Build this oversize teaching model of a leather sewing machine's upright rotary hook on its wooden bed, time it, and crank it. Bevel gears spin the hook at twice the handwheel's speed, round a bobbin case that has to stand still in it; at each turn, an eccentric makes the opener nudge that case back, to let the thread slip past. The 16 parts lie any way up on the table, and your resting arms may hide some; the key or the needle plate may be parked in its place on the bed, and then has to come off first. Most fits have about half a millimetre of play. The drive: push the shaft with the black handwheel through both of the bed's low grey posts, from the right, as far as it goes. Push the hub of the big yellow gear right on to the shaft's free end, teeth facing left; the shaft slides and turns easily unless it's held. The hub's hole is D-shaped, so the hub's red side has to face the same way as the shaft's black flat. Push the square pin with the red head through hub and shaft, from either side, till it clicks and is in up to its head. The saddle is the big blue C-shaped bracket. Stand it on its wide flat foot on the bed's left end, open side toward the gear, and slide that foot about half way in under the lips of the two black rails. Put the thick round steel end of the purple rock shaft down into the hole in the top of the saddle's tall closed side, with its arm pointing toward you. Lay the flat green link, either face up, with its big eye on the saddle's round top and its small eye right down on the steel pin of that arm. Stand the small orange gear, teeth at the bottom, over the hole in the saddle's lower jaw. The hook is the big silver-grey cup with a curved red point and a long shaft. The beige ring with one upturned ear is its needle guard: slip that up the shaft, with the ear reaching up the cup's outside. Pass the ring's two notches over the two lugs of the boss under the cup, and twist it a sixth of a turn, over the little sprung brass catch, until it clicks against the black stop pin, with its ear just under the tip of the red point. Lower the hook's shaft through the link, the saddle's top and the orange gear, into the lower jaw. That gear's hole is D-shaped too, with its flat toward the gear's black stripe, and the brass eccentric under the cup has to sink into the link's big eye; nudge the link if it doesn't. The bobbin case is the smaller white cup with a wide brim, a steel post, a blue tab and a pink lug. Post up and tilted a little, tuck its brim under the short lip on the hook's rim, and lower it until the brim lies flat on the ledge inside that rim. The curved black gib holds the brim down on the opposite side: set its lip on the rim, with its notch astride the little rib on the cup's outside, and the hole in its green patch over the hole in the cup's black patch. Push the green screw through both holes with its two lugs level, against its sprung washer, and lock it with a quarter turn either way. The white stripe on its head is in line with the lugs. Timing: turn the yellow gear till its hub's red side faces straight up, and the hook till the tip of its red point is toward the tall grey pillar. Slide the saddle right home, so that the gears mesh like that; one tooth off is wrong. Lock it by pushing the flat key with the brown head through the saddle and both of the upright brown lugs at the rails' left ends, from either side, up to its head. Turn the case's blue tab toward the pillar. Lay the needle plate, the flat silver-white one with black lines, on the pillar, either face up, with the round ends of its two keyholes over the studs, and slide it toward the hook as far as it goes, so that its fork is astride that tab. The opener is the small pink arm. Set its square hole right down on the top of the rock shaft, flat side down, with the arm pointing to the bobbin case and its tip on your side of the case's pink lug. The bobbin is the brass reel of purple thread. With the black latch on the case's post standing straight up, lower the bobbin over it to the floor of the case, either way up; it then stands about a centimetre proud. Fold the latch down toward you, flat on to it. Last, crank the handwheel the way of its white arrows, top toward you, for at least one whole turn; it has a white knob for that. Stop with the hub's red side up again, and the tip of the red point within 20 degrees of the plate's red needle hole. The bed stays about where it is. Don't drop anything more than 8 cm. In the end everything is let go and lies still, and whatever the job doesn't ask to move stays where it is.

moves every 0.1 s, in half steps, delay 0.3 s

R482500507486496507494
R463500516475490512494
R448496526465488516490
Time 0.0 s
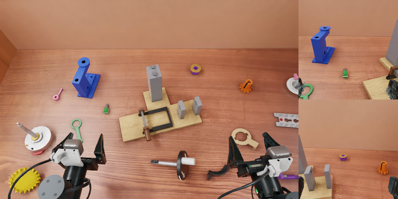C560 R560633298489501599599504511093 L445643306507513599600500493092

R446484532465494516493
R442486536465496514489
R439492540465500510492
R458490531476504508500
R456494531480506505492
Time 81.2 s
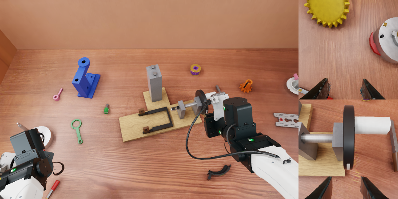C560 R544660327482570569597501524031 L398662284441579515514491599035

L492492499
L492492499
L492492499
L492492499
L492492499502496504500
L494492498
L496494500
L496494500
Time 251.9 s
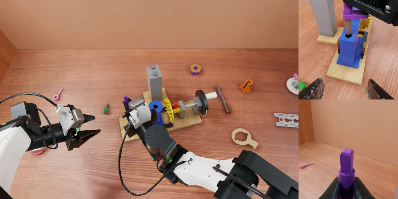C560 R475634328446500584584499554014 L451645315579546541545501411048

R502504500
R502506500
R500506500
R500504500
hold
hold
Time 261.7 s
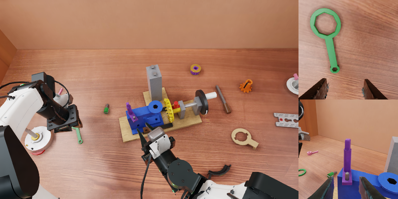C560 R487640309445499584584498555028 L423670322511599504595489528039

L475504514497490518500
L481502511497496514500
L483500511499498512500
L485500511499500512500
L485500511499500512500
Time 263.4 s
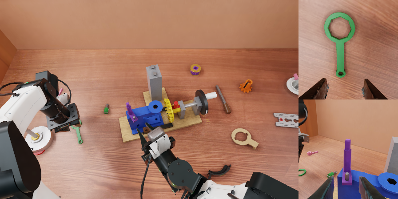C560 R487640309445500584584498555028 L421671323503600501593497537039

L491502509499500508500
L491502509499500508500
L491502509498500506500
L491502509498500506500
L489502509498500506500
L491500509498500506500
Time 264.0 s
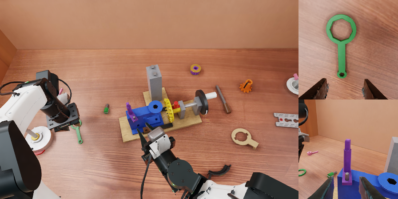C560 R487640309445500584584498555028 L420671323502600501593497537039

L491500509498500506500
L490500507498500506500
L490502507498500506500
L490502505498500506500
L486526505498498506500
L484546503498498506500
L484562495494496504500
L489554479488496503500
L491548479488498503500
L489542485492498503500
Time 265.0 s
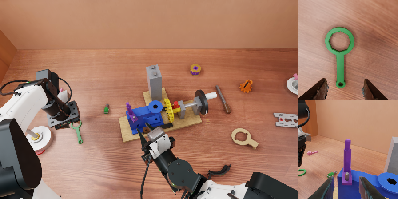C560 R487640309445500584584498555028 L420674327501600505593497537039

L489544485492498503500
L491542481490498503500
L491538481490498503500
L489532483492498503500
L489534481492498503500
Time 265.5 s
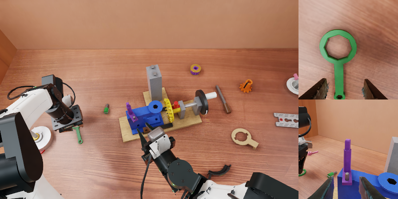C560 R487640309445500584584498555028 L420681326502600504593497537039

L489534481492498503500
L489534481492498503500
L489528481492498503500
L489522481492498503500
L489518483492498503500
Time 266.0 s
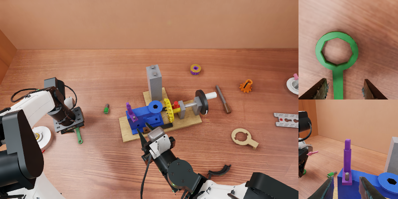C560 R487640309445500584584498555028 L420684326502600504593497537039

L489518483492498503500
L489518483492498503500
L489518483492498503500
L489518483492498503500
L489516485494498502500
L491508491
L494504496
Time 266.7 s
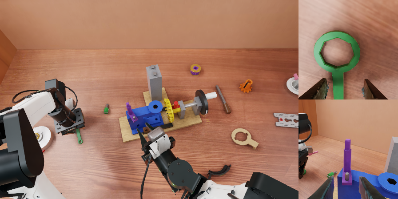C560 R487640309445500584584498555028 L419686325502600502592497538039

hold
hold
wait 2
L498500498498500502461
L498500498498500502461
L500500500500500502486
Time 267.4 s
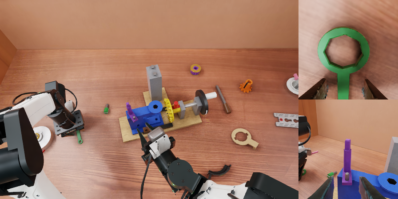C560 R487640309445500584584498555028 L419687324501600501592499539039

L500500500500500500489
L500500500500500500489
L500500500500500500489
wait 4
R528490498493504490500 L504478500
R556478498489510483500 L506456500500504500490
R568458495493512486500 L508442505
R580460495493514484500 L521426517510512503490
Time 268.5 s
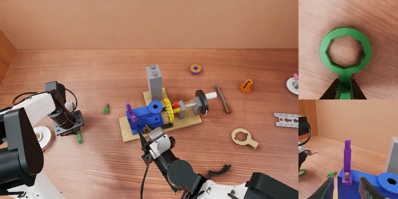C560 R487642309445504584584496555028 L418687324501600501592499539011

R586486494486514475500 L532410532520522505490
R580488495486514477500 L538408536522526507490
R576476497489514483500 L551406537522532505490
R572468499489514483500 L556408532522536505490
R566458502491514485500 L556412528522536505490
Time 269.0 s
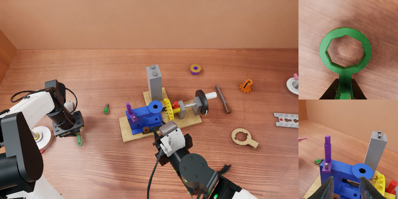C560 R503633307454520586586488549028 L422679321501600498594500533011

R564450502491512487500 L558406530522536505490
R568454501487512485500 L562402528522538503490
R562458502487510487500 L560408528522536503490
R558454502487508489500 L562406526524536502490
R562458500485508487500 L564404524524538502490
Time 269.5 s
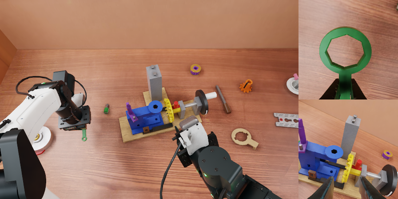C560 R519629306468538587589480542028 L433668322500600504599500513011

R556464500485508487500 L562406522522536501490
R530472502491502493500 L562404522524538500490
R506486506 L565402520524538500490
R496500504 L563406516522536501490
R496504504 L565402516524538500490
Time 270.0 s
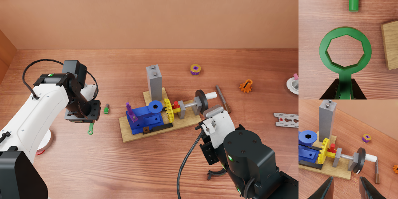C560 R533620305480549585590475536028 L444656324501599511600500492011

R496504504 L567402514524538498490
R496504504 L565406514524536498490
R498504504 L565402512524536498490
R496504504 L569400507522538499490
R496504504 L565404508522538499490
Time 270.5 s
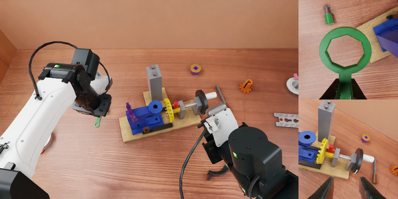C560 R533620305478549584589475538028 L457643326503598518595502469011

R498504504 L567406508524538498490
R496504504 L567410506522538499490
R496504504 L566416504518536499490
R498504504 L567418506518538499490
R496504504 L569424505516540499490
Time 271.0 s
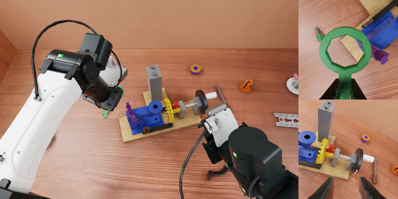C560 R533620305478549584589475538028 L467630327508596525587506451011

R496504504 L566428504516538499490
R498504504 L576434503512542501490
R496504504 L584440500508546501490
R496504504 L568456501508536501490
R498504504 L552498499496530504490
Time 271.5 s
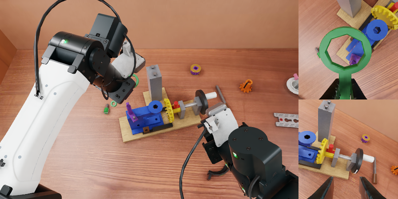C560 R533620305478549584589475538028 L479618328513595530575510434011

R496504504 L540532493485526509490
R496504504 L536534494485522509490
R498504504 L530546494483516509490
R496504504 L524548492482512507490
R496504504 L518556493480508507490
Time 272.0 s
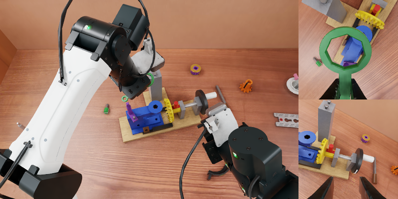C560 R533620305478549584589475538028 L487622329510598519562509422011

R498504504 L515564489481508509490
R496504504 L515564485480508507490
R496504504 L515554487484508505490
R496504504 L515542491488506503490
R496504504 L515532491490506503490
